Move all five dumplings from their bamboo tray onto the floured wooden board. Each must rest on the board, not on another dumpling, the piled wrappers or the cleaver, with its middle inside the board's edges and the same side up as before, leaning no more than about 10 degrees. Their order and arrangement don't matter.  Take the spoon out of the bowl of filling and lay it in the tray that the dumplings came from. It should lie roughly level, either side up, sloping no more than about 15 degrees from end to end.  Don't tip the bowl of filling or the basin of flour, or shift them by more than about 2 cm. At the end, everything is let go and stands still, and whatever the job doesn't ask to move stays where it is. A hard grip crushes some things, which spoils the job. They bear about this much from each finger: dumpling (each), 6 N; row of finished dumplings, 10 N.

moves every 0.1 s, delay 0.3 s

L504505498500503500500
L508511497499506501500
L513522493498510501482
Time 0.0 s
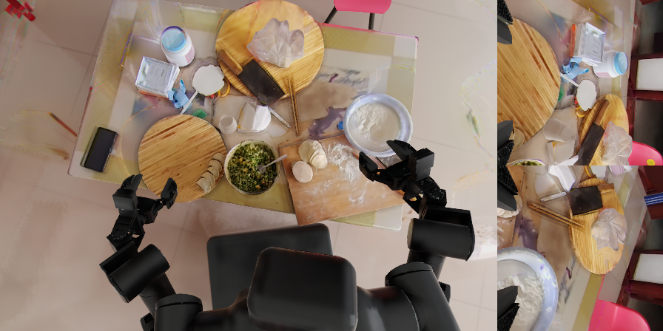C581 R592723302469558575593501537083e606710181 L428726281512559580599498486083e452714165

L519528491498513502482
L525539487497518502484e484482469
L530545485497522502491e473478471
L526551483496522503500
L526552485496522503500
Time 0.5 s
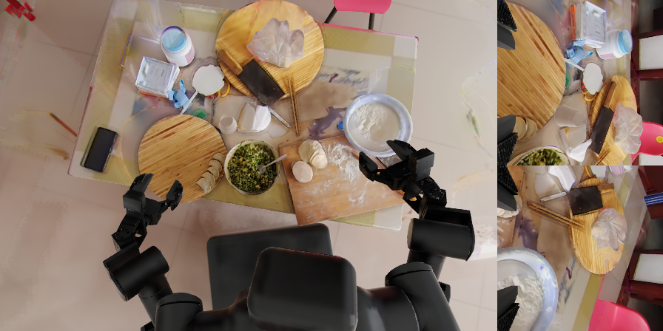C581 R592723302469558575593501537083e606710181 L433732280521560577596501473073e453712160

L522551487496522503500
L519550489496521503500
L513541493497517502500
L510532496498514502500
L505522498499510501500
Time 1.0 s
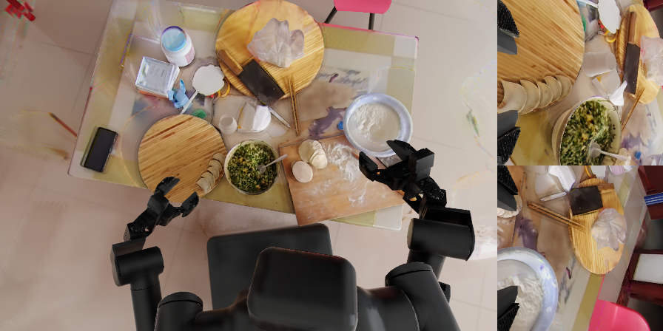C581 R592723302469558575593501537083e606710181 L447758273547565559576504435064e439704153

L504514499499507501500
L501506500500503500500
hold
hold
hold
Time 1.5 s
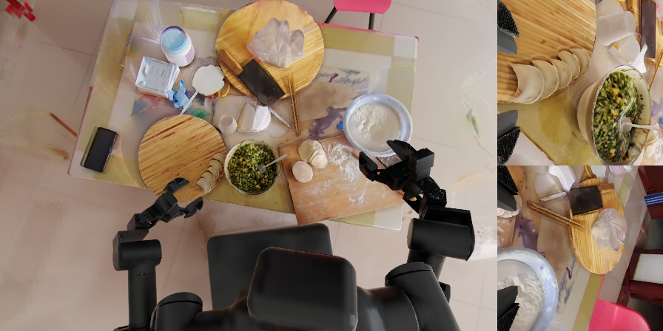C581 R592723302469558575593501537083e606710181 L451770271556568548563504422064e432704159

hold
L503505502500500501500
L505510504
L509518506499501501500
L511522508
L511520508
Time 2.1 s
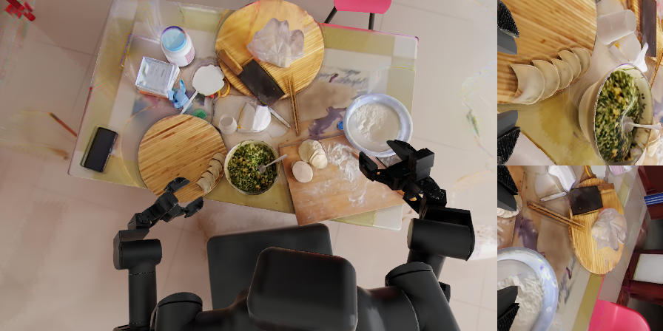C581 R592723302469558575593501537083e606710181 L451772272556568548562504422064e432705160

L510518507
L507512505
L506508503
L503504502
L502502501
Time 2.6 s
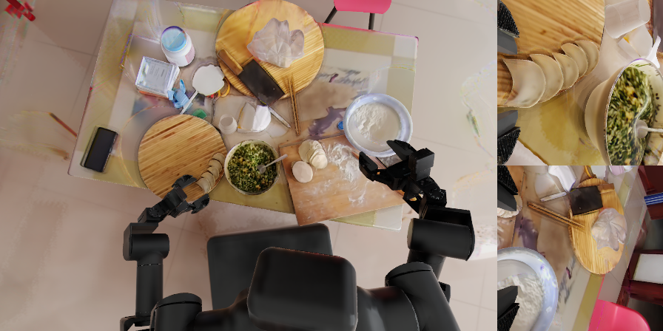C581 R592723302469558575593501537083e606710181 L455781275555569547561504421064e434708165

hold
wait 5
L500500500500500500495
L500500500500500500495
L500500500500500500495
L500500500500500500495
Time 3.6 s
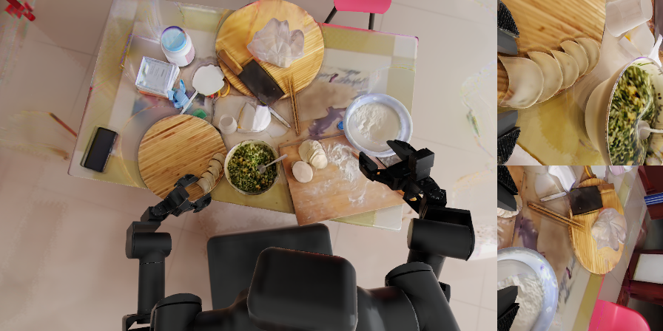C581 R592723302469558575593501537083e606710181 L456782275556569547562504421064e434708166

L500500500500500500495
L500500500500500500495
L500500500500500500495
L500500500500500500495
L500500500500500500495
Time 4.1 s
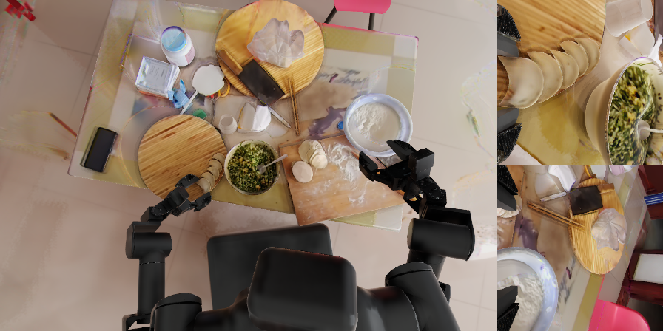C581 R592723302469558575593501537083e606710181 L456782275556569547562504421058e434708166

L500500500500500500495
L500500500500500500495
L500500500500500500495
L500500500500500500495
L500500500500500500495
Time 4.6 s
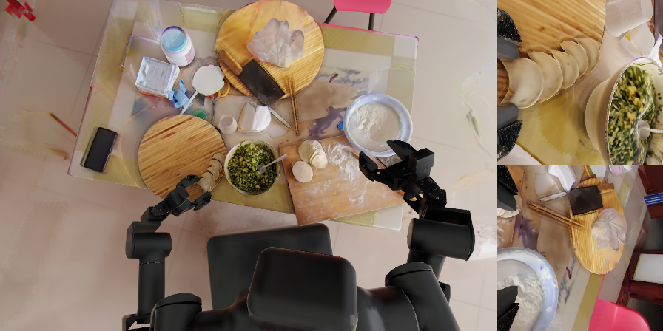C581 R592723302469558575593501537083e606710181 L456782275555569547562504421052e434708166

L500500500500500500495
L500500500500500500495
L498496499500500500508
L497491497
L493483494
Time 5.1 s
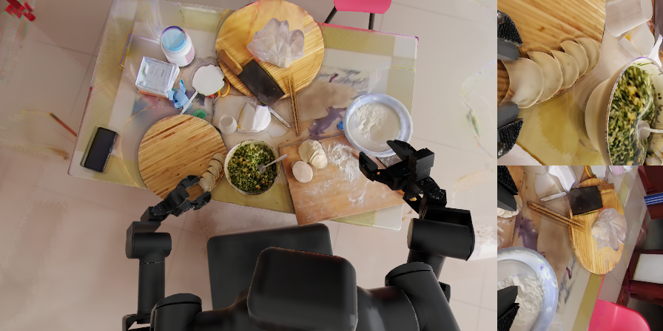C581 R592723302469558575593501537083e606710181 L456782275555569547562504421049e434708165

L490479492
L487472491
L487467490
L490466492
L494467495
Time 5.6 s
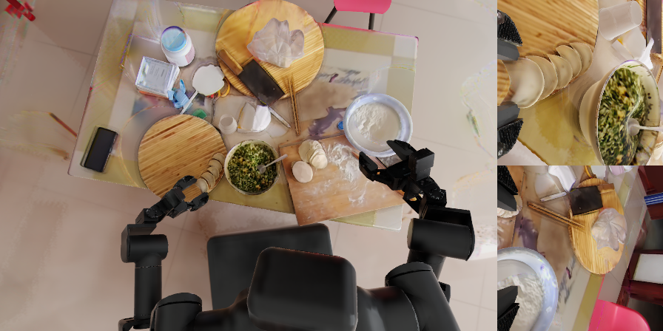C581 R592723302469558575593501537083e606710181 L455776274556568547562504421049e433707163

L497474497
L498480498
L499490498
L499496498
L499500498
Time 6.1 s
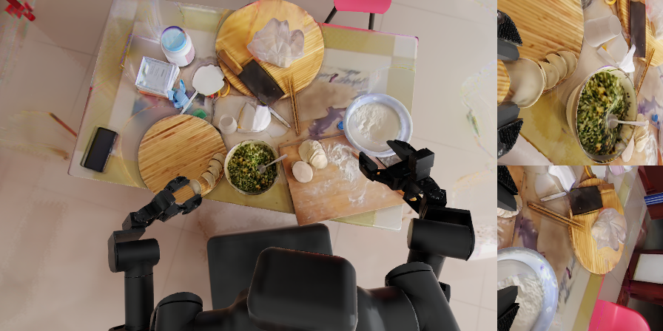C581 R592723302469558575593501537083e606710181 L451761272556568547562504421049e431703158

hold
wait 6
L509496501
L518492502500502500500
L532489504501504500500
L540488507500504500500
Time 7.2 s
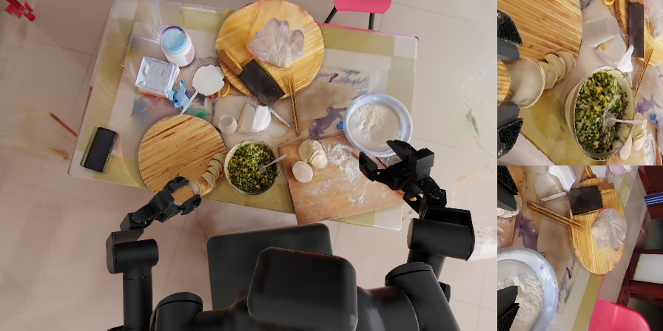C581 R592723302469558575593501537083e606710181 L451758271555569547562504421049e430702158

L553487509500506499500
L562487511501507499500
L569491510501507500500
L571494510501508500500
L573495506500508499500
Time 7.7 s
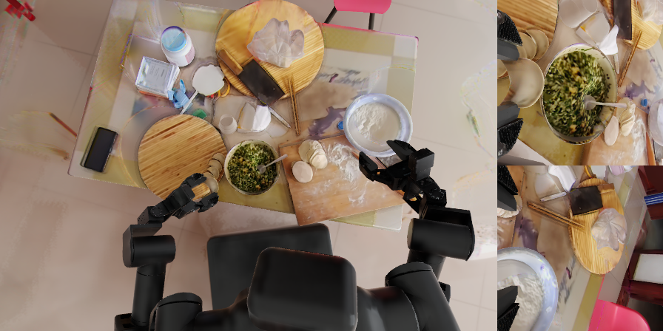C581 R592723302469558575593501537083e606710181 L467754273558569543557503418049e431704161

L572496504500507499500
L574496499501508499500
L573497496501508499500
L572498493500508499500
L572498492500508499500
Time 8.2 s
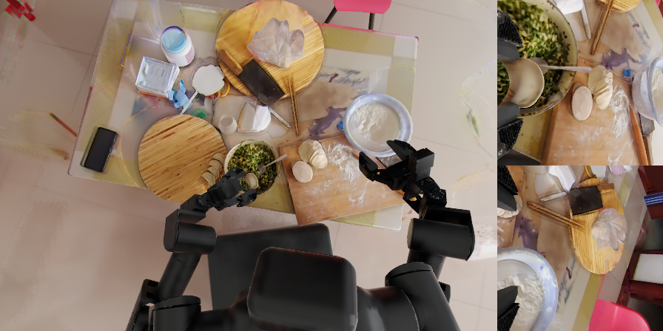C581 R592723302469558575593501537083e606710181 L500752275562570535548502412049e436712175

L572498491500508499500
L572499490500507499500
L571499490501507500500
L570499489501508500500e535502529
L570502489500508500500e535499529
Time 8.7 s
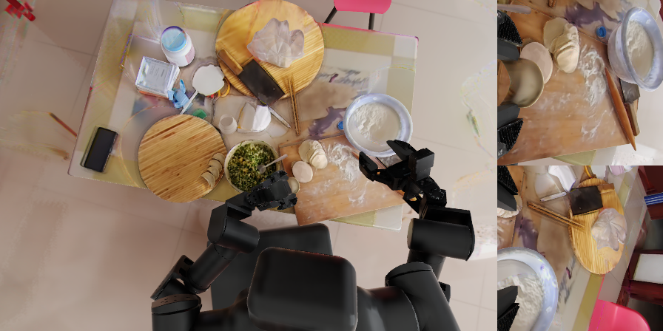C581 R592723302469558575593501537083e606710181 L535752271567570526536501407049e450718188

L569505490500508500500
L563519491500508500500
L558531492500507499500
L539540496500506500500
L524540501501506501500
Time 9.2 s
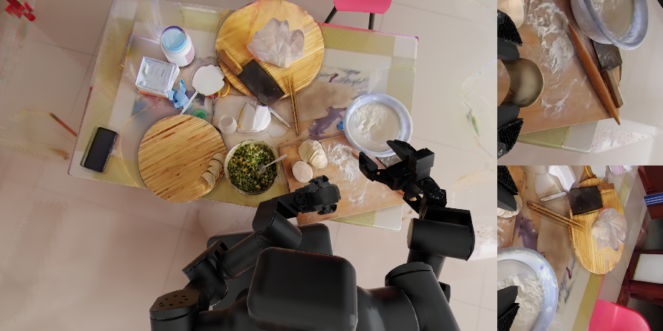C581 R592723302469558575593501537083e606710181 L573755265570570517523500403049e469718202

L513536503501503501500
L507529503
L504518502
L502510502
L502503502
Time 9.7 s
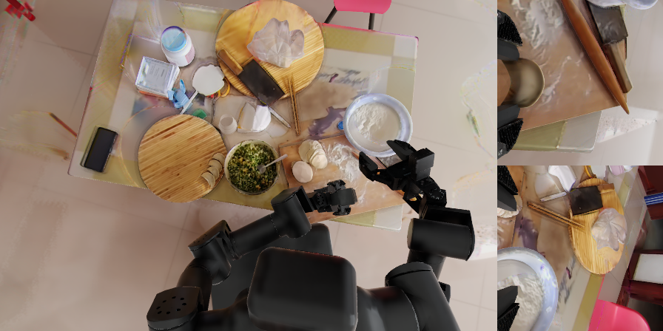C581 R592723302469558575593501537083e606710181 L588772263572569511515499401049e472715216

hold
L502498501
L501498501
L501498501
L501499501
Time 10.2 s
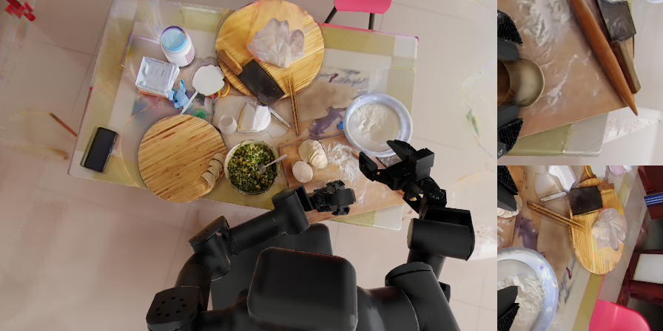C581 R592723302469558575593501537083e606710181 L589778263571569510515499401049e472714219

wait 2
L501499500500500500521
L501500500500500500521
L500500500500500500517
L499501500500500500508
hold
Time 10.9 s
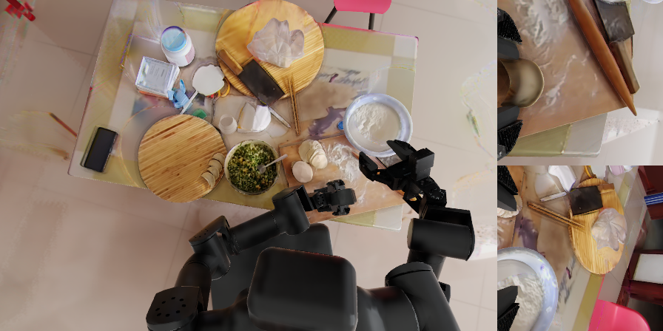C581 R592723302469558575593501537083e606710181 L589777263571569511515500401057e472714219

hold
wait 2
L497492500
L495484499
L488472500500499500500
L482465501
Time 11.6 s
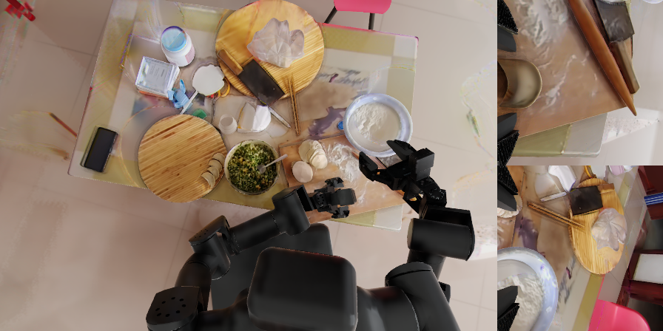C581 R592723302469558575593501537083e606710181 L589777263571569511515500401069e471714219

L468459503501496500500
L456455504501494500500
L446464504501493499500e456499492
L441473505501493499500e452497488
L434487507500493500500
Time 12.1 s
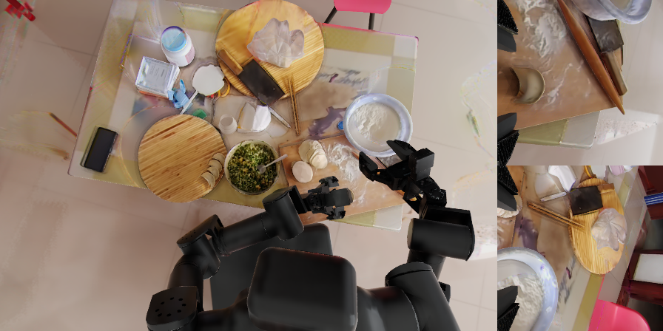C581 R592723302469558575593501537083e606710181 L578762263570570514518501402069e462714218

L435491506500493500500
L434497505500493500500
L434498505500493500500
L432501506500493501500
L433500506500493500500
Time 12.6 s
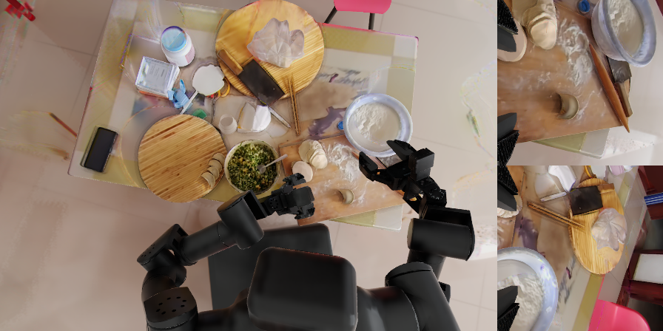C581 R592723302469558575593501537083e606710181 L547752266569569523530502405069e438711210

L432500506500493500500
L432501505500493501500
L432501505501493501500e469469462
L432501505500494500500e473467464
L430502505500493501500
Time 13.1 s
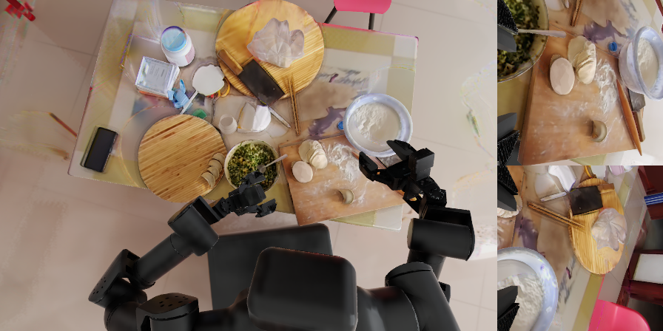C581 R592723302469558575593501537083e606710181 L514751270566569531541502409069e415700193

L429502506500493501500
L431505505500493501500
L431509504499493501500
L441524504499493501500
L450537505500493501500e509511487
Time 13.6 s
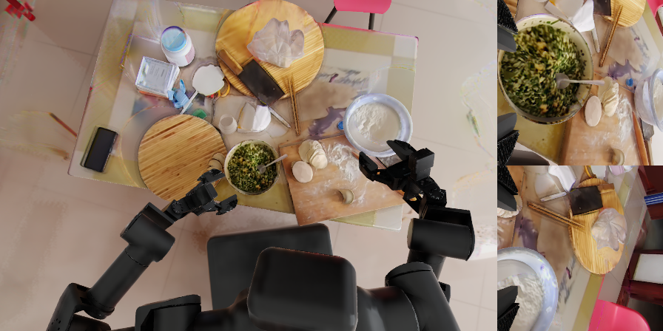C581 R592723302469558575593501537083e606710181 L481750274562568539551504414069e402683179

L471540502499495500500e514523491
L485538501499496500500
L496525503
L499517502500498500500
L501507502
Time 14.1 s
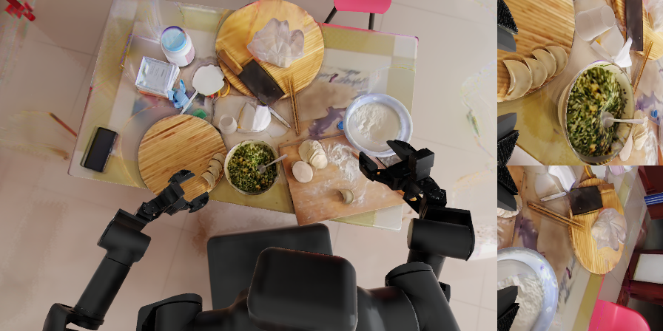C581 R592723302469558575593501537083e606710181 L457764276557569545559504419069e402680173

L500503501
hold
hold
hold
hold
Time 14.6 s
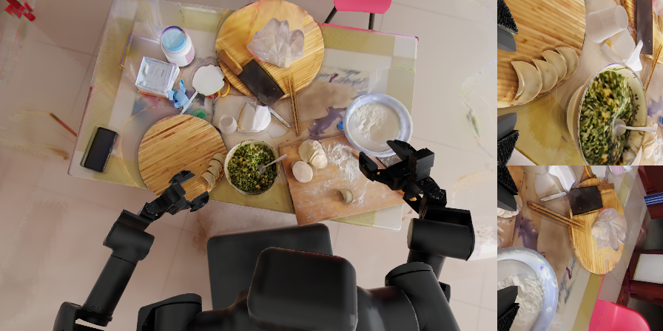C581 R592723302469558575593501537083e606710181 L456770277556569547561504421069e405685173

L503506502
L506511503
L510518505
L511522508500501499500
L511521508
L509518507
L507512505
